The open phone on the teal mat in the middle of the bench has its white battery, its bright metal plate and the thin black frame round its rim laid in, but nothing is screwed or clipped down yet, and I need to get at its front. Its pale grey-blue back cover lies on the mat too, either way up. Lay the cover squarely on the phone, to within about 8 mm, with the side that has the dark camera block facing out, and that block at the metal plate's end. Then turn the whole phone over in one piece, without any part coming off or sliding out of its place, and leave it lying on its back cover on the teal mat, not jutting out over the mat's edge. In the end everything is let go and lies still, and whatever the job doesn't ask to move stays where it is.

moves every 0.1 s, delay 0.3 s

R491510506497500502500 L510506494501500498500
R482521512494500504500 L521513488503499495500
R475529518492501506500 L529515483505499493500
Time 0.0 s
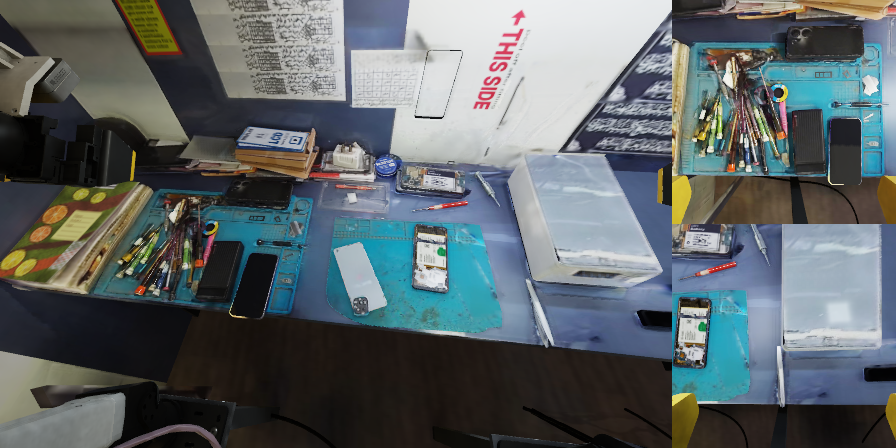C557 R594560295506587549599501486094 L417561317507587550599499489094

R483523514494502504500 L523508485504498494500
R483522513494504504500 L522508486504497493500
R481523514494504503500 L525512487504497492500
R476529517492503504500 L530516483503498490500
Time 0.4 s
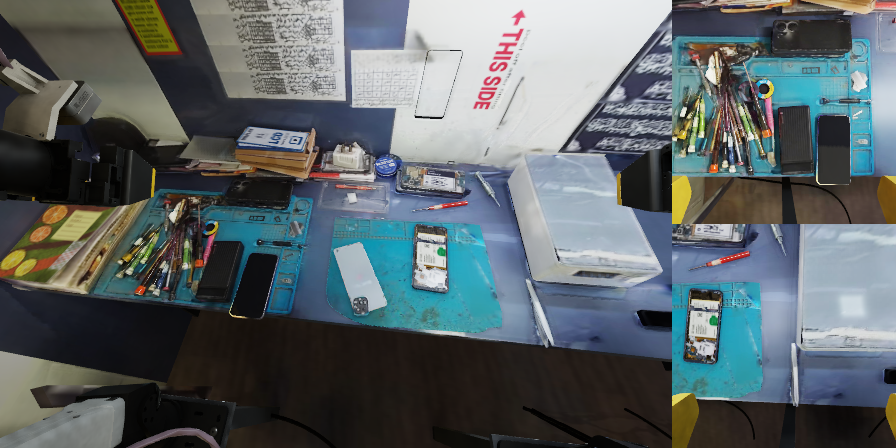C557 R588566299501590544599505489094 L423566313510585551599495488094

R483524512493503503500 L521510487503497492500
R484523513493504502500 L521510488502497491500
R481523515493504502500 L525512487502497490500
R476529518492503502500 L530516483502498489500
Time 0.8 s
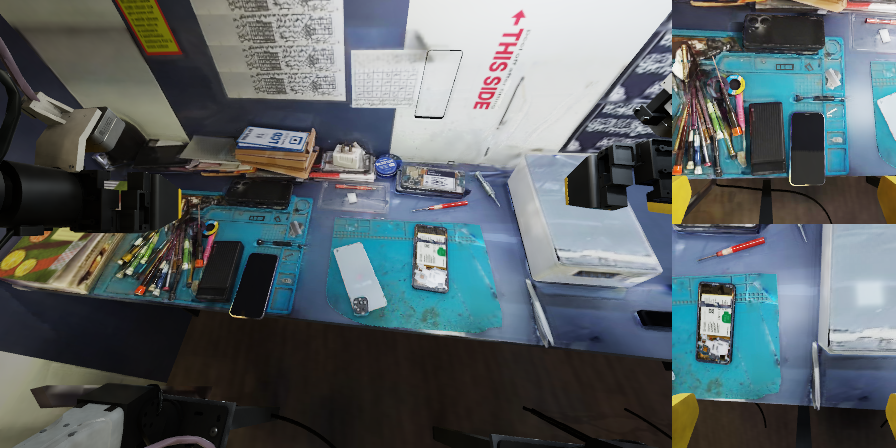C557 R581574304497593537599508488094 L431570308517582554599488488094

R483523513494503502500 L521510487502497491500
R483522512494503501500 L520511487501496490500
R480523514493503501500 L523513488500497489500
R475529518492503501500 L528516483500497488500
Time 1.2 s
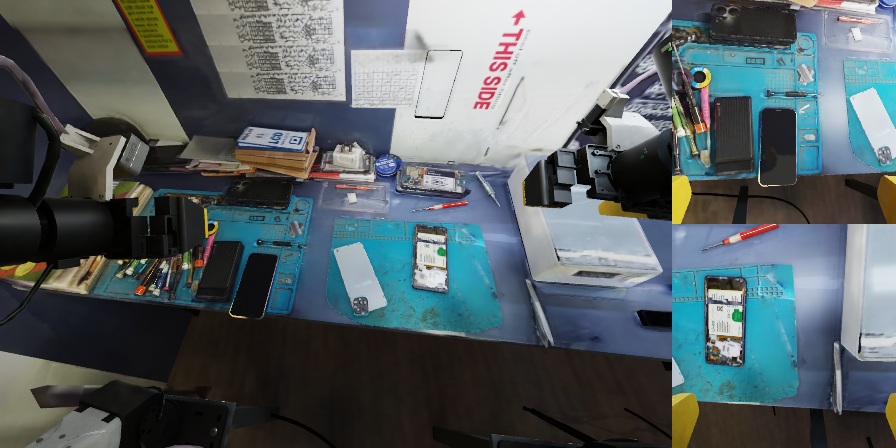C557 R574582309495596529599509486094 L440575303525579556597479487094

R482521516494503500500 L520511488500497490500
R482517517496503499500 L520511488499496490500
R480515520497503499500 L523512488499496488500
R475520524495503499500 L528516484498497487500
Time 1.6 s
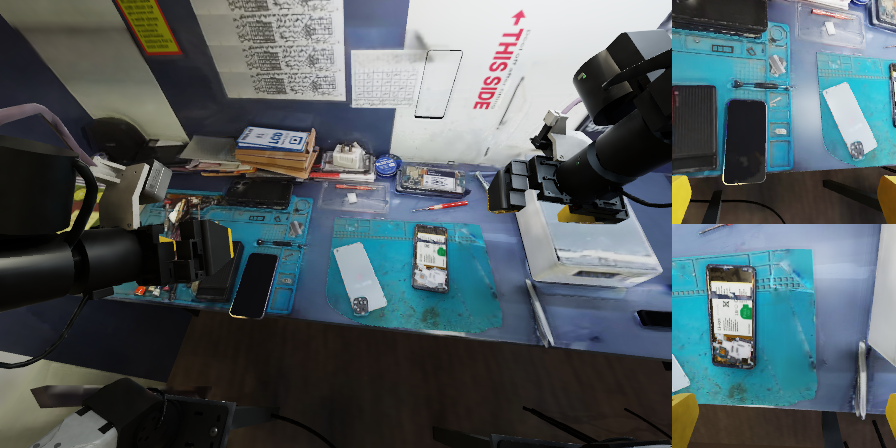C557 R567592312494598518598509485094 L448580298533576556594469486094

R482514520497503499500 L518513488497496490500
R482515520497503499500 L518512489496496489500
R479515521497503498500 L523512488497497487500
R475519523496502498500 L527515484496499487500
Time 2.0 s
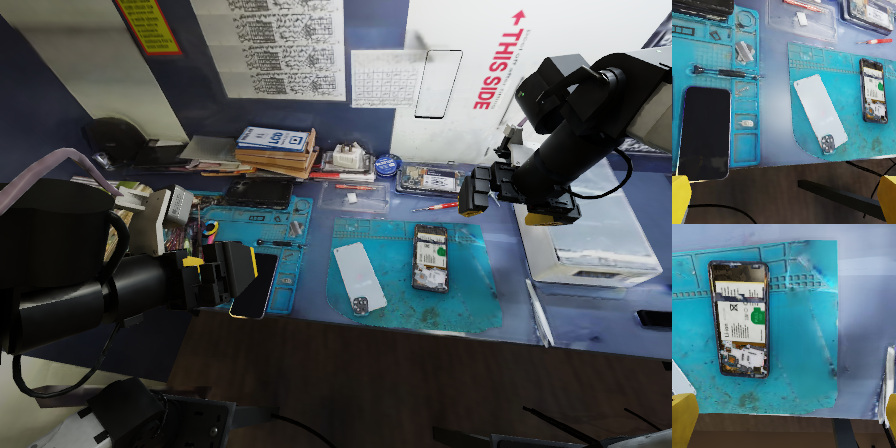C557 R560600317494599510598507483094 L457585293542572555590458486094

R481517517496502498500 L519512487496498490500
R485513515497502497500 L515510490496497491500
R487508514498502497500 L514507493497497491500
R486508514499502497500 L513507493497498492500
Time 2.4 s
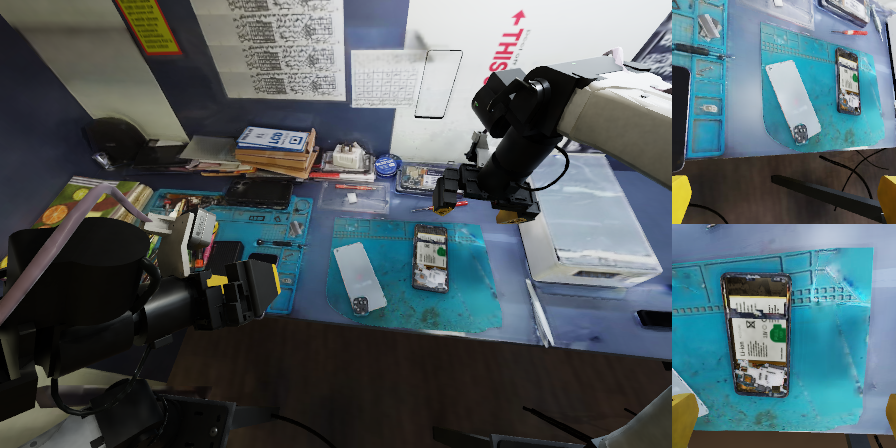C557 R553607322495600504598505482094 L465589289551568552584447487094

R488508511499501498500 L511506493497498494500
R491507510499501498500 L509505494498499495500
R493504509 L508503496499499495500
R493503509500501498500 L507503497499499496500
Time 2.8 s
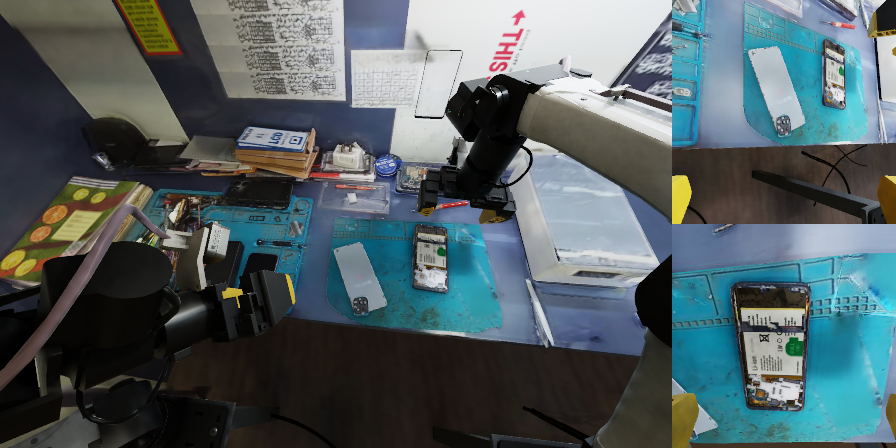C557 R549612326497600499598502481094 L469592286556566550579440490094

R493503508 L507502496499500496500
R493504508500501498500 L507502496499500497500
R493504508499501498500 L507503496499500497500
R495502507 L505501498
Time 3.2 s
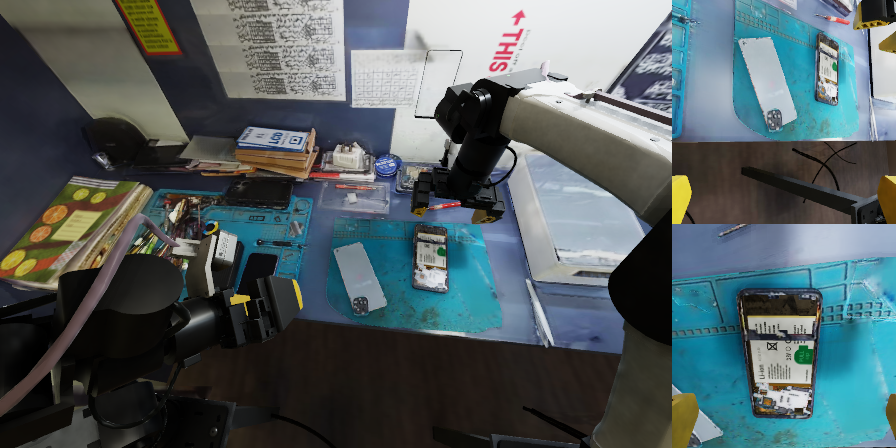C557 R547614327498600497598501480094 L472594284559564549577436491094

R497501506 L503502499
R498498504
R499498504
R499498504
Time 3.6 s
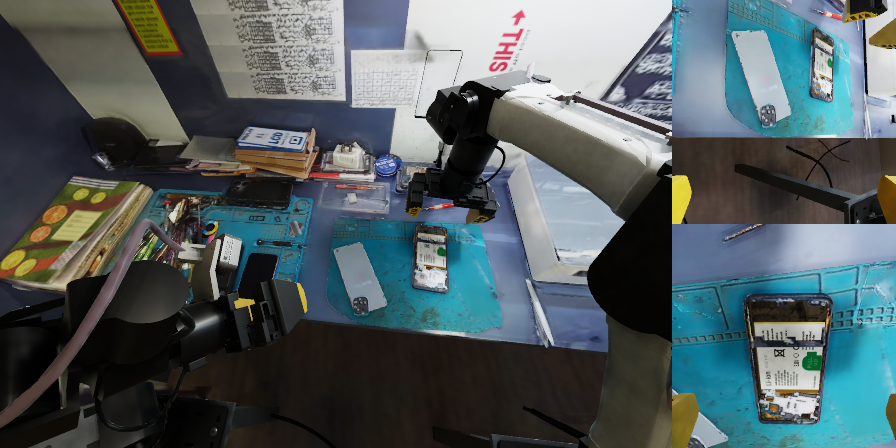C557 R545616329499600495598500479094 L474595283560564548575434492094

R498498504
R499498503
hold
hold
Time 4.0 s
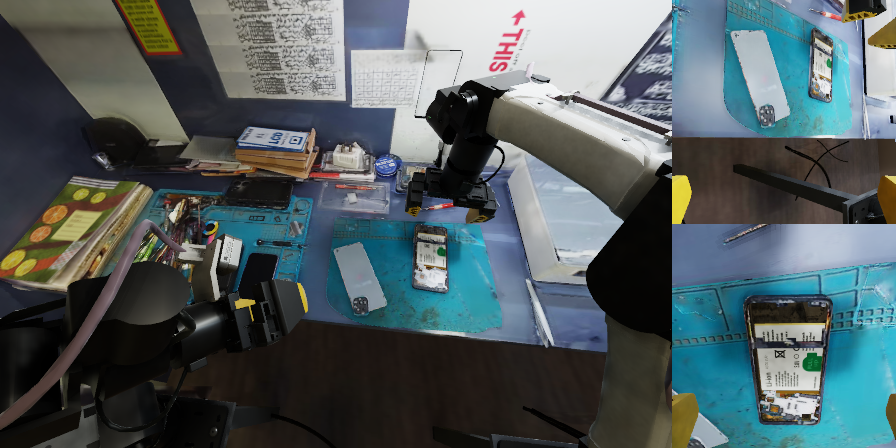C557 R545616329499600496598500479094 L474595283561563548575434493094

hold
hold
hold
hold
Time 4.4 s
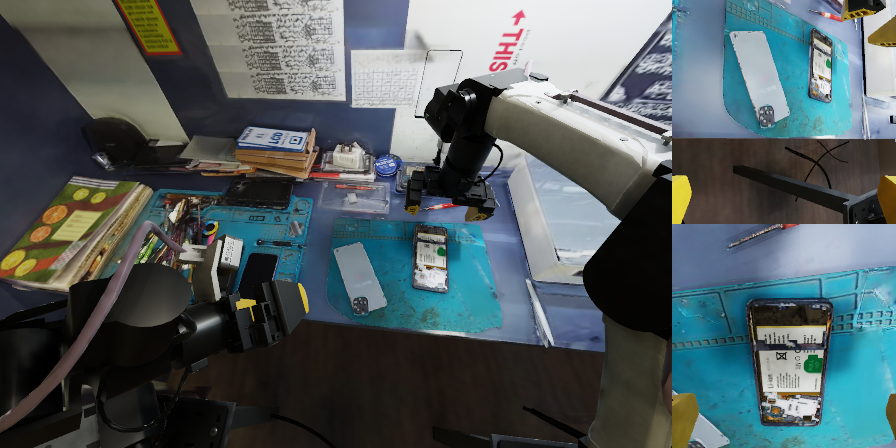C557 R545615329500600497598499479094 L474595283561563549575434492094

R501509507500500500484
R502519513500500500484
R504527517500500500475
R505529519500499500482
R506527520501499500476
R508524521502499500484
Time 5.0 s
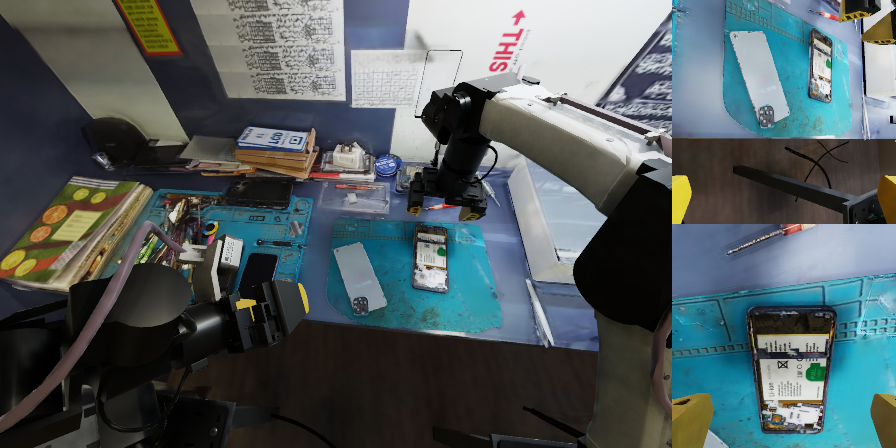C557 R544619331501600495598499479074 L474595283561563549575434492094

R509518517502500500493
R508516511
R506513508
R506513505
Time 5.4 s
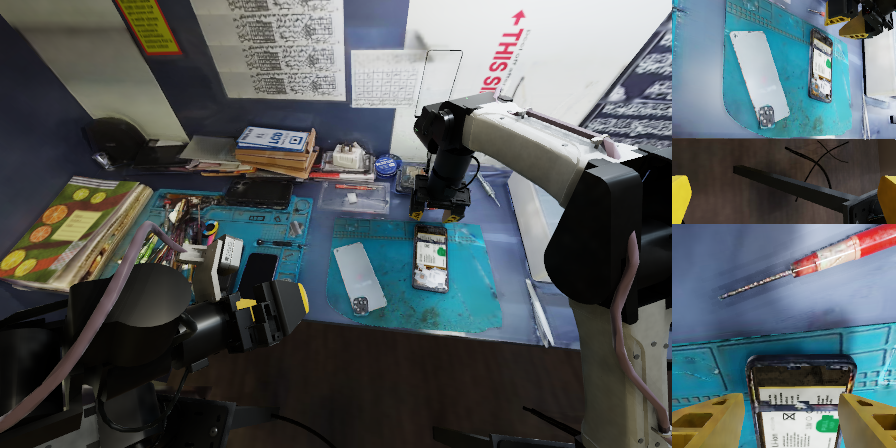C557 R544628336501600495598498479046 L474595283561563549575434492094

R507514500
R508517497
R508518494497499500500
R508518494497499500500
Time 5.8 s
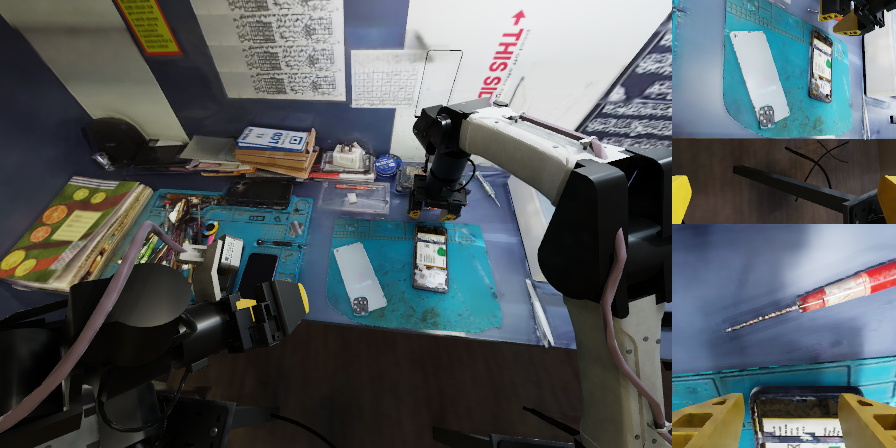C557 R544631339500600498598499479046 L474595283561563549575434492094

R508518494497499500500
R508517494
R508514494
R508511495
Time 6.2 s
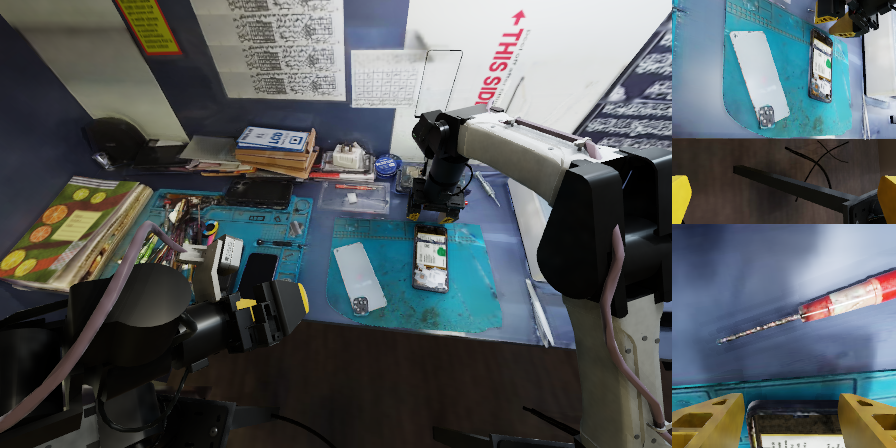C557 R544634339500600498598499479046 L474595283561563549575434492094

R507509496
R507509496
R507509496
R507508496
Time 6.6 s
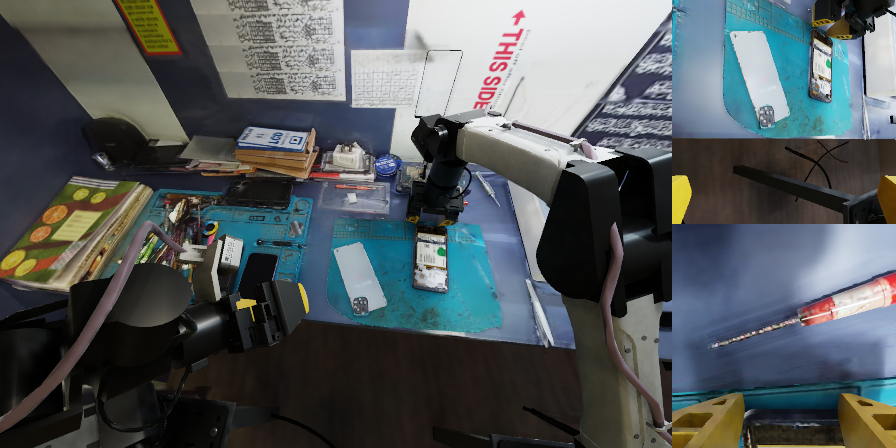C557 R544636339500600498598499480046 L474595283561563549575434492094

R506507496
R504505497
R504505497
R500504496499500500490
R496504494499499500490
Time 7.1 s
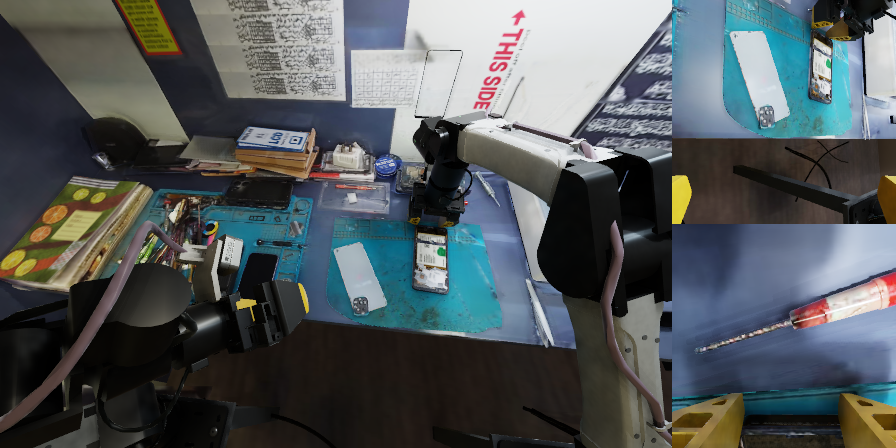C557 R545637338500600497598499480046 L474595283561563549575434492094

R494503490499499500494
R494503485
R494503480498501500500
R494503474497502500500
R493503470496502500500
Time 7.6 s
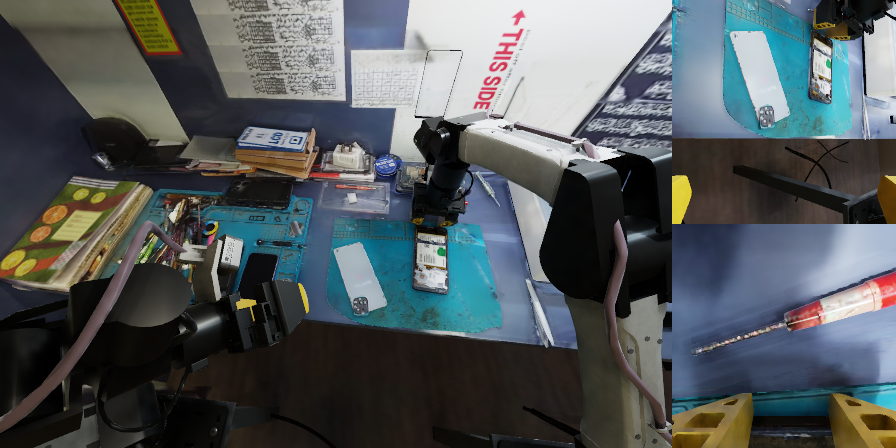C557 R545637338501600499598499480036 L474595283561563549575434492094

R493502465494503500500
R491501464494503500500
R489501462494503501500
R487499463494502501500
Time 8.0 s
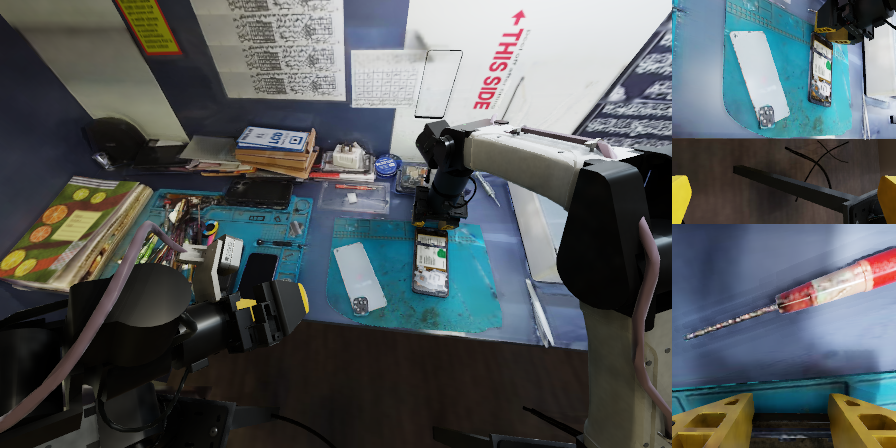C557 R546637336501600502598499479036 L474595283561563549575434492094

R486499464494502502500
R482496462494502502500
R484496458494503502500
R484495463495503503500
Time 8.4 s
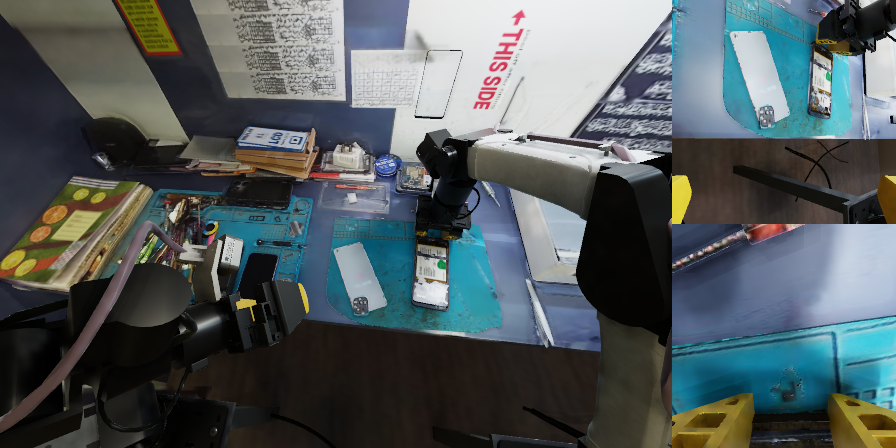C557 R546637330503600502597498476036 L474595283561563549575434492094

R485493466496503503500
R485494467497503504500
R485496469498503504500
R486496476498502504500
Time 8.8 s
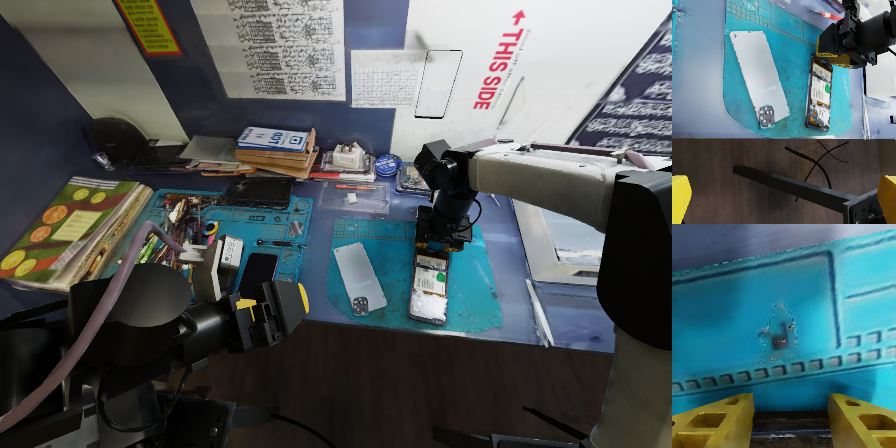C557 R545636322504600499596496473036 L474595283561563549575434492094

R486497478498502503500
R486497478498501503500
R486497476497501503500
R486497476497501503500
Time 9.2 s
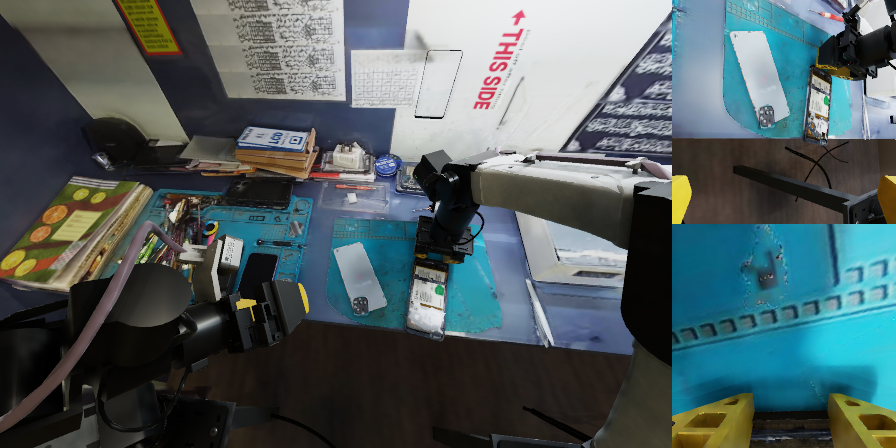C557 R544636316503600499596497471036 L474595283561563549575434492094

R487497477497501503500
R487497477497501503500
R487497477497501503500
R488497479497501504500
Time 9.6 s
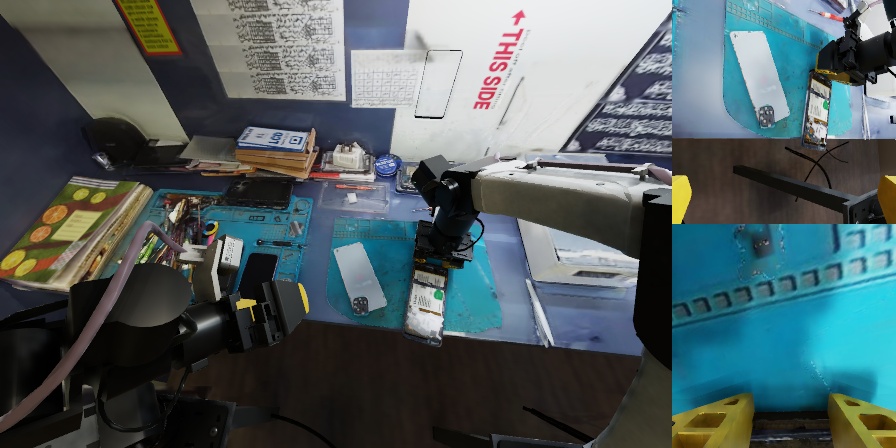C557 R543636313503600499595496469036 L474595283561563549575434492094

R488497482497500504500
R489496484497500504500
R489496485497499503500
R489496485497499503500
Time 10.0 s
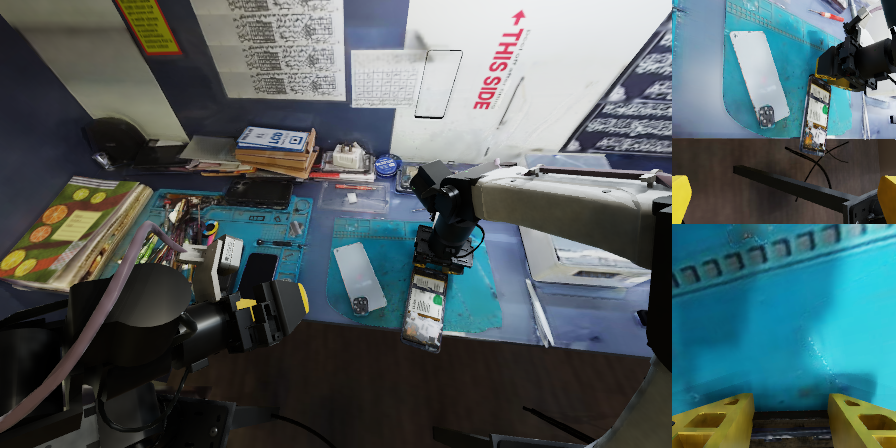C557 R542636311504600500595496468036 L474595283561563549575434492094

R500500500500500500500
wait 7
R497501497498500502500
R495503493497500504500
R492504489497500504500
R491504485497500503500
R490503482497500503500
R490502483496499503500
R490502481496499503500
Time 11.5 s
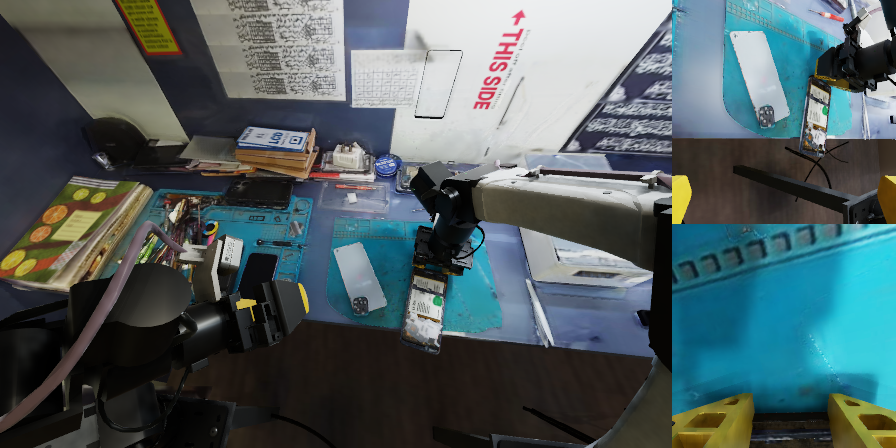C557 R542637311503600500594497467036 L474595283561563549575434492094

R489501480496499503500
R488501478495499503500
R488502479496499503500
R490501482496499502500
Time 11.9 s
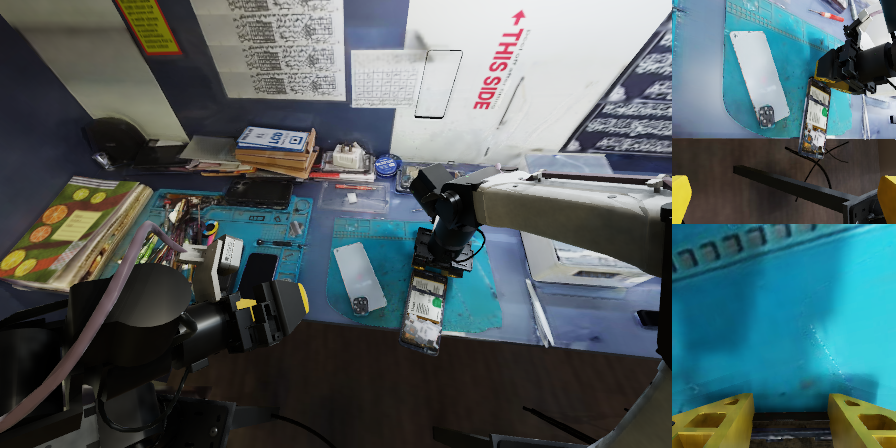C557 R542636309503600501594498467036 L474595283561563549575434492094

R491502483496499502500
R492501486496499502500
R493500486496499502500
R493500487496499503500
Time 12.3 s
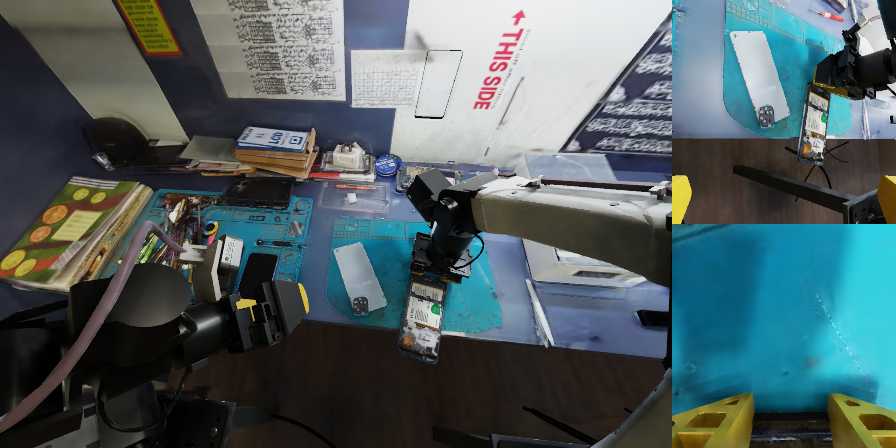C557 R540636307503600500594498467036 L474595283561563549575434492094

R500500500500500500500
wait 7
R496496507502500501500 L513503495500499494486
R493491514505500502500 L527507489499498489486
R490487520507500503500 L532513487497495487493
R487477526509500504500 L530516489494492487487
R486468531510500505500 L529516491493490486487
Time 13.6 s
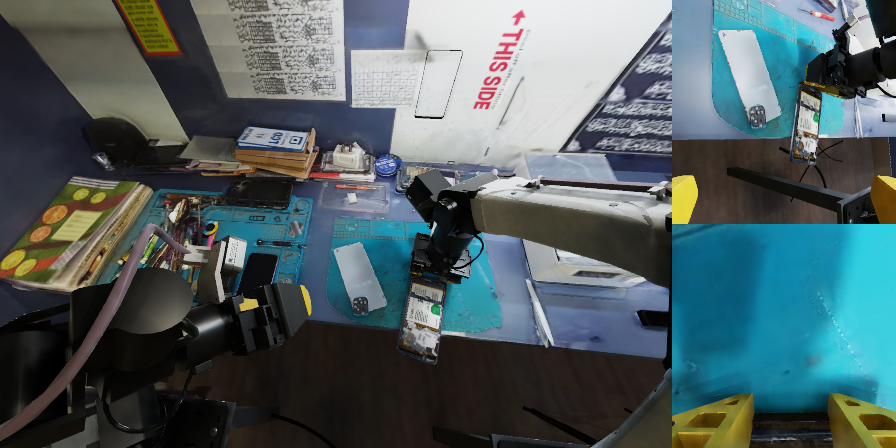C557 R540637307503600500594498467036 L478594282565559548571430489084

R487466529510500504500 L525513493493491487494
R482462524507495503514 L524516493493490487487
R477458519505489501514 L527516492493490486487
R474461518505487501507 L523516493494491488494
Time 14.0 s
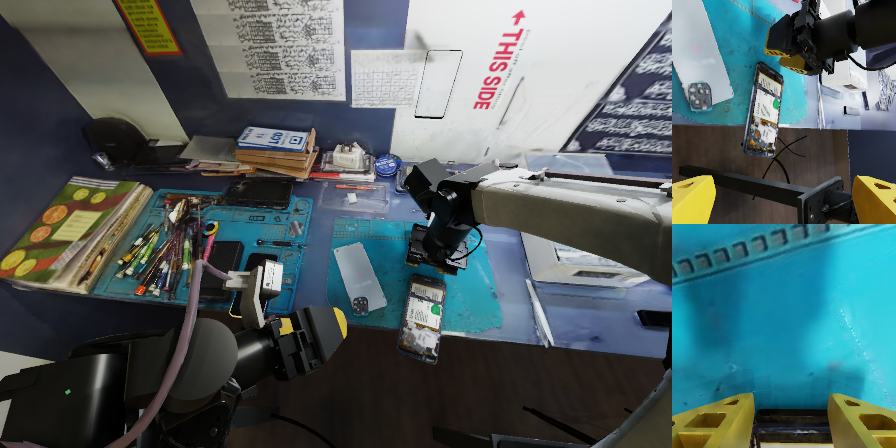C557 R538632311500600504594502467036 L492598276575549546558419492069

R471471515504484501512 L520521494495489489487
R470481510502483500512 L522522494497486488487
R471485509502484500506 L519523495498486490494
R467486507502483500512 L515529497499483492489
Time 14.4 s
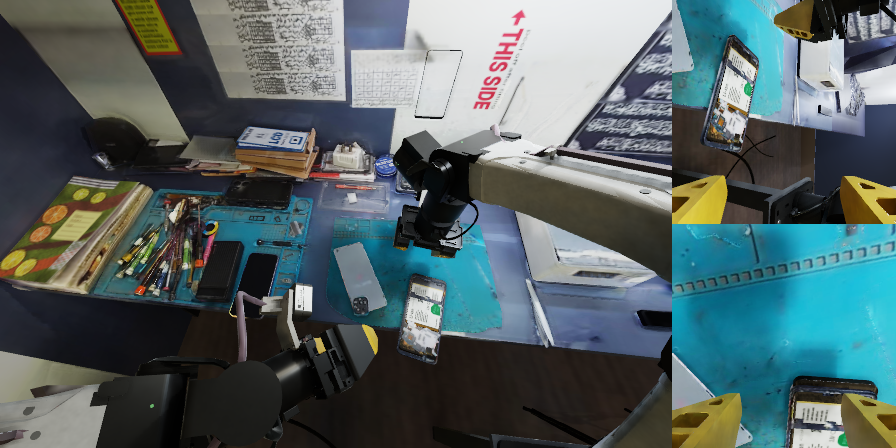C557 R532621314499600506597503475052 L503602271580538546543410500053

R464486507501481499512 L515528498502480490489
R469488507502484500505 L511525500502481494494
R465489507502483500511 L511523502504478494490
R463488505501481500511 L516515502505476488490
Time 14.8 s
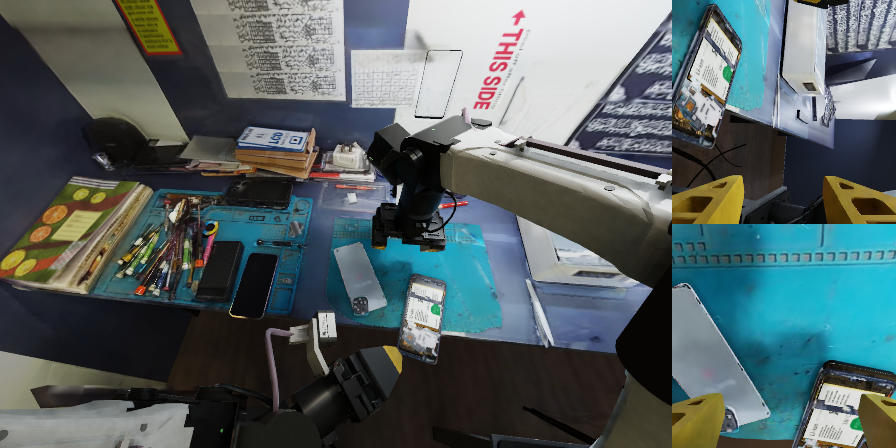C557 R523618314500600502600500492069 L513610266580527553529404505037

R469490507503485501506 L512511502505480491495
R466490505502483501512 L507516503505479493491
R465488504501482500512 L510515501505477490491
R470490508503485501505 L508514499504481493500
